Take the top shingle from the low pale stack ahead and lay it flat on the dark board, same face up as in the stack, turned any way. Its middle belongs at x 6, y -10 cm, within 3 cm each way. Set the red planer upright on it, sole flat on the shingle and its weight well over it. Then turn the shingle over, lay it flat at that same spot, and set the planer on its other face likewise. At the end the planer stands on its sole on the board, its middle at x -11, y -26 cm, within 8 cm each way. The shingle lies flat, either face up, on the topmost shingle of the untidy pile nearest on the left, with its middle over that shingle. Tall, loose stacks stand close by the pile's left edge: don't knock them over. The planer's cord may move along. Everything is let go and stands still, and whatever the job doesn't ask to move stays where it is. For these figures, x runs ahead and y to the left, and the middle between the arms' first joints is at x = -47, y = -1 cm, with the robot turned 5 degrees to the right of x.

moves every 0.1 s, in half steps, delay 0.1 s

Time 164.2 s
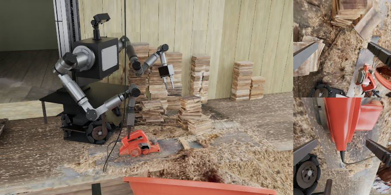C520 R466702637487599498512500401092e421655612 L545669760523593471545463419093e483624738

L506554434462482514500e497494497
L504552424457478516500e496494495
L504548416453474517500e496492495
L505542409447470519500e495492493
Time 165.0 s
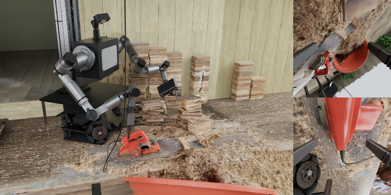C520 R466702637487599498512500401092e421655612 L548685723527557422583445488093e481620735

L526486414431450532500e499486492
L534478428429448534500e499484492
L542470445428444535500e501484491
L546470462426442537500e500482489
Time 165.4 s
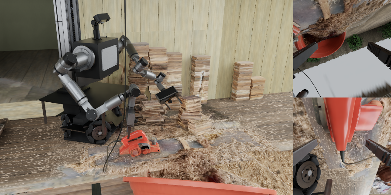C520 R466702637487599498512500401092e421655612 L554681707550523416586477545093e481617733

L546474481424442538500e501482491
L547480500425442540500e501482491
L544490516425440540500e501480491
L536500529427440539500e503480490
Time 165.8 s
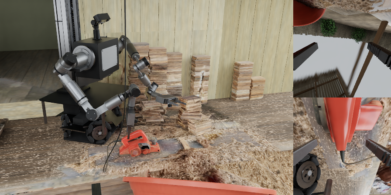C520 R466702637487599498512500401092e421655612 L565677707583499444551541575093e481613731

L527512539429442539500e504480492
L516524545430444536500e504482492
L504536547432446535500e504484494
L493544545438448533500e504482494
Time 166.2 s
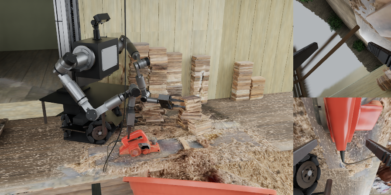C520 R466702637487599498512500401092e421655612 L568681716597503478511581558093e482610730

L482546538443450529500e504484494
L474548533448454527500e504486494
L469548526454458525500e505486496
L468544518459464521500e503488497
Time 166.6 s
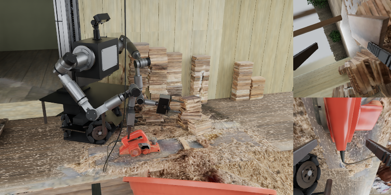C520 R466702637487599498512500401092e421655612 L562693723597523510476596516093e483606729

L471538513466470517500e503492497
L473532508473474514500e502494499
L479522506480482509500e502496499
L488512502489490504500e502498499
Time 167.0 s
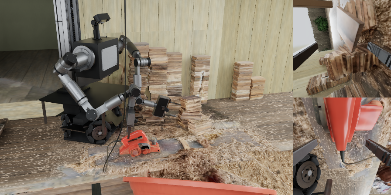C520 R466702637487599498512500401092e421655612 L558698725592533519467594495093e483605729

L496506499e500500500
hold
hold
hold
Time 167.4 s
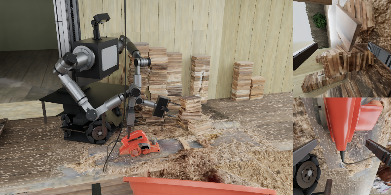C520 R466702637487599498512500401092e421655612 L557698725592534521467594493093e484605729

hold
L510506505
L520510508
L522512509
L522514509
L522514509e525516521
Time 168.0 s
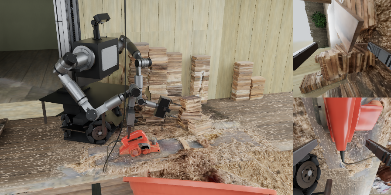C520 R466702637487599498512500401092e421655612 L562701727592534521467594492093e486607731

L522514509e527516522
L524512508
L526510508
L521508505
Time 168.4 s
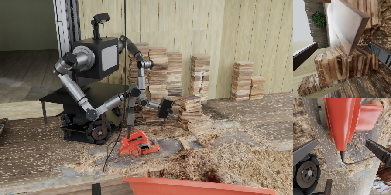C520 R466702637487599498512500401092e421655612 L567703729592534521467594492093e489610734

L522506501
L526504495
L516502498
L516500498
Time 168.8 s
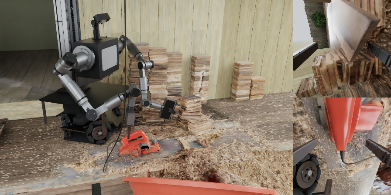C520 R466702637487599498512500401092e421655612 L571704728592534521467594492093e491612736

L524500496
L516500496
L504498499500516500494
L499494498500532500494
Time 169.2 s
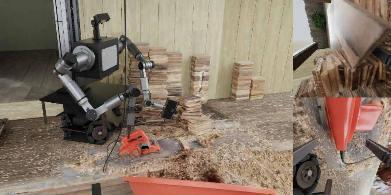C520 R466702637487599498512500401092e421655612 L573705728592535517466594494090e492611737

L501488496502538499491
L502488493502538499494e519474506
L501492496502538499491e521482511
L499490498502538499493
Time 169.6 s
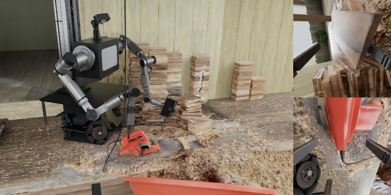C520 R466702637487599498512500401092e421655612 L573703727593534491466594504081e495606737

L497494499502522499480
L497494499501506497482
L496496499501500496474
L496496499501500496481
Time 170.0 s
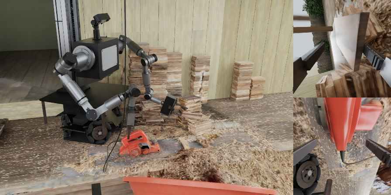C520 R466702637487599498512500401092e421655612 L573701727593532482468595508052e496605738

L496496501501500497474
L498496501501500497480
L499496498499500498473
L500498500499500498480
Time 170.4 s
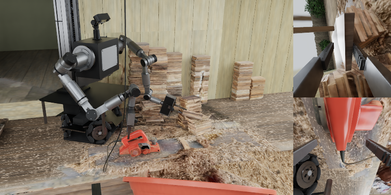C520 R466702637487599498512500401092e421655612 L572701727593531482470595509023e495606737

L500496500499500498477
L500496500499500498484
L495474491500500500487
L487450481500500500487
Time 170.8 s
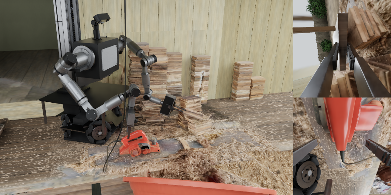C520 R466702637487599498512500401092e421655612 L571697726594530482471595509013e495604736

L488460479500500500488
L492482484
L493492488
L494494489
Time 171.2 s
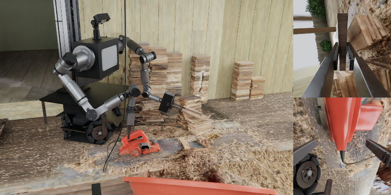C520 R466702637487599498512500401092e421655612 L569693723593531482470595509013e493599734

L495494491
L495494493
L495496493
L495496493
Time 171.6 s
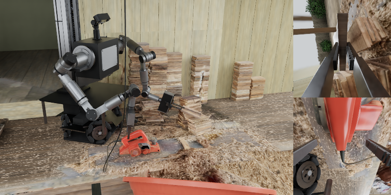C520 R466702637487599498512500401092e421655612 L568693722593531482470595509013e493598733

L495496493e508498505
L497496492e511498507
L499496496
L499496496
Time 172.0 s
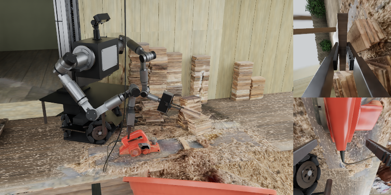C520 R466702637487599498512500401092e421655612 L568692721594531483470595509013e493597733

L499496496
L499496496
L498498494
L498498494e511500507
